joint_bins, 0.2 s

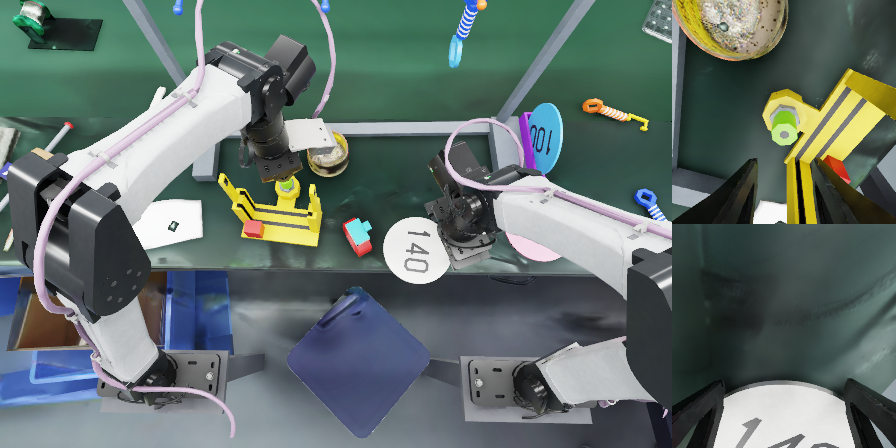R joints 26 99 51 -41 2 95, 251 -195 14, 4 -2 -100, -93 -36 -3, 75. L joints -29 118 99 -70 0 39, 348 115 108, 2 -1 -100, -93 -37 -1, 34. Camera 55 3 715, 30 2 -95, 2 -100 -2

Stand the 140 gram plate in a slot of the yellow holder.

128 128 128 129 128 128 215 128 128 128 128 128 128 100
